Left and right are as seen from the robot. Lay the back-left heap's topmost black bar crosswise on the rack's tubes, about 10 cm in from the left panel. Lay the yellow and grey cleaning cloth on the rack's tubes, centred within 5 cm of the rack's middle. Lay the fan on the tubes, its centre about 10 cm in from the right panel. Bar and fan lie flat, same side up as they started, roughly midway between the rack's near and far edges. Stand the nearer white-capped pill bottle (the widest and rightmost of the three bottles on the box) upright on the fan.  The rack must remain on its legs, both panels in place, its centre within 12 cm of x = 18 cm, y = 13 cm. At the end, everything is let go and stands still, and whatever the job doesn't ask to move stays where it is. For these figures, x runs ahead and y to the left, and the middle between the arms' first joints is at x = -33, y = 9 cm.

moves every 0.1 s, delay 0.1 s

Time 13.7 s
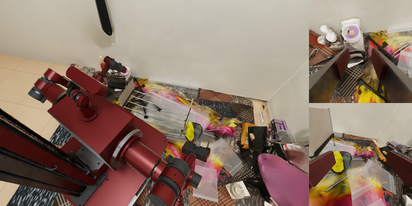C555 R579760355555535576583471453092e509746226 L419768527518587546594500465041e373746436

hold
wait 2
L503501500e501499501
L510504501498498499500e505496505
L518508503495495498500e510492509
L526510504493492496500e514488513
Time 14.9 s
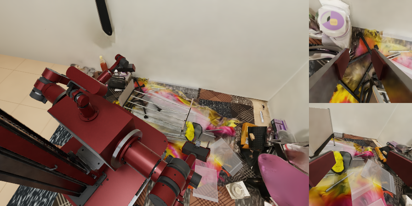C555 R579760355555535576583471453092e509746226 L440778529514594532599487496041e384734447

L527511501492483499500e521474518
L522509501493483500500e520474517
L516507501494484501500e518475515
L512505501495485501500e516477513
L509503502496487501500e513480510
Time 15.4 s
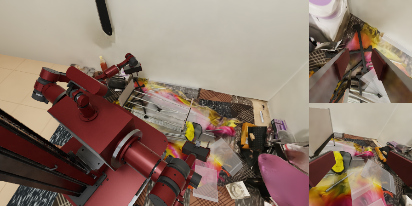C555 R579760355555535576583471453092e509746226 L450784529505597522595489529041e393723454

L506501502498491501500e509485507
L503500501499495500500e504492504
Le501498501
hold
hold
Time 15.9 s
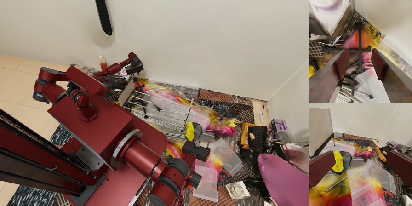C555 R579760355555535576583471453092e509746226 L451784530502598520592490538041e396718457

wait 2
L502506499499501499500e500500500
L507521495496502496500e500499500
L513538490493503492500e501499500
L516550486491503489500e501499500
L516555482490501487500e501498501
L514552481491499486500e501498501
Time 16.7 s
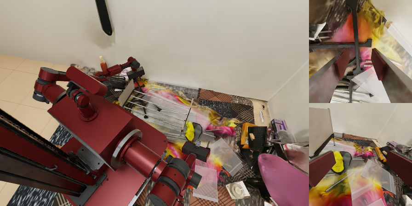C555 R579760355555535576583471453092e509746226 L458805524518598507591480536041e397718457

L510545483493497488500e500500500
L506534487496496491500e500500500
L502519493498497494500e500502498
L500508496e500501499
hold
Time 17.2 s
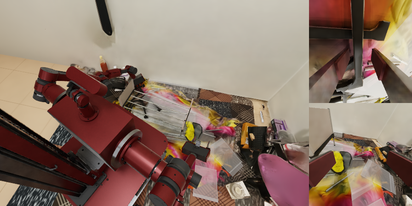C555 R579760355555535576583471453092e509746226 L461820518533595501586470542041e397717457

hold
hold
hold
L500500500500500500460
L501500500500500500460
L501500500500500500482
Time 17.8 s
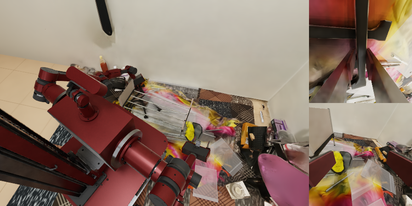C555 R579760355555535576583471453092e509746226 L461820518533594501586470542018e397717457

L500500500500500500483
L500500500500500500483
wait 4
L508489500499499500490e503496501
L529460498496496498490e508490503
L551427492493495497490e514482505
L561406482491495497490e518476506
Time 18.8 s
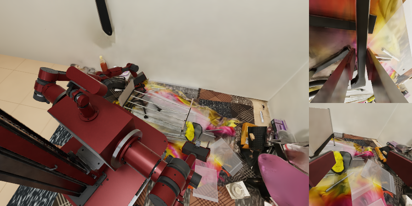C555 R579760355555535576583471453092e509746226 L472804516535594497583471548018e400713458

L556401473492497498490e519476504
L541415470494499500490e515480502
L524447477496500501490e510486502
L509479491e504494501
L501496499
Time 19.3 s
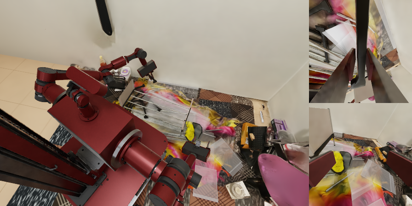C555 R579760355555535576583471453092e509746226 L492768505536593489581475554018e407704459

hold
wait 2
L499500499501501500490e498504499
L495503495502504502490e495509498
L490506489504507504490e492514497
L486508483506511505490e488521496
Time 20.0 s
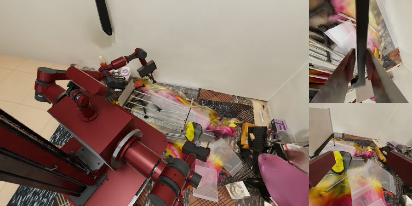C555 R579760355555535576583471453092e509746226 L490769503534593489583476550018e406706459

L481511475507516507490e485525494
L477513467508519508490e483528492
L475515459508520509490e480531490
L472516452507522509490e479531489
L469515446506524509490e478531487
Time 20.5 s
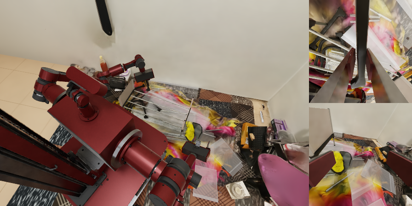C555 R579760355555535576583471453092e509746226 L478775484517598495598484513018e397721454

L467515442506524508490e477530486
L466513442505523507490e477528486
L465511444503521507490e479525486
L468508449502519506490e482521486
L473506457501516504490e484517488
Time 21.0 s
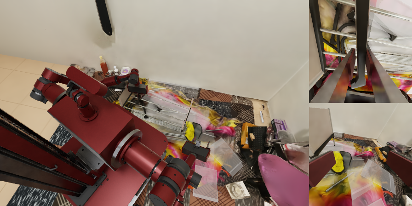C555 R579760355555535576583471453092e509746226 L461781455502600499596498472018e387734448

L479504468500512502490e487513491
L486502481500507501490e492508494
L494501492e497503498
L499500498
hold
